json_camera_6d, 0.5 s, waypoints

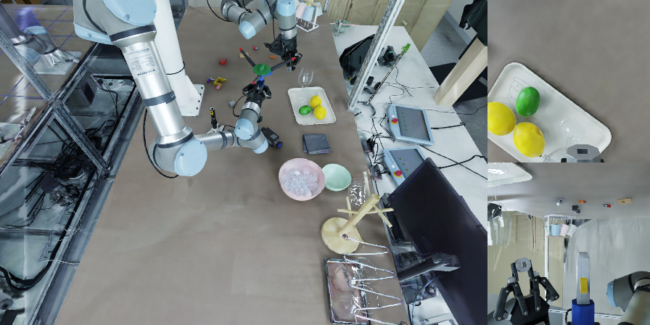R 79 -372 1171, 26 -80 54, -97 -21 15, 20. L 241 -489 1285, 22 53 82, -66 -54 53, 29. Camera 1009, 0 -58 -82
{"right": {"position": [0.079, -0.372, 1.171], "rotation": [0.008, 0.560, 0.829, -0.967, -0.208, 0.149], "gripper": 0.020}, "left": {"position": [0.241, -0.489, 1.285], "rotation": [-0.719, 0.657, -0.227, -0.658, -0.538, 0.526], "gripper": 0.029}}

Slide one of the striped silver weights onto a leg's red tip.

{"right": {"position": [0.079, -0.372, 1.171], "rotation": [0.007, 0.560, 0.828, -0.967, -0.208, 0.150], "gripper": 0.000}, "left": {"position": [0.265, -0.495, 1.128], "rotation": [-0.883, 0.442, 0.157, -0.277, -0.762, 0.585], "gripper": 0.000}}
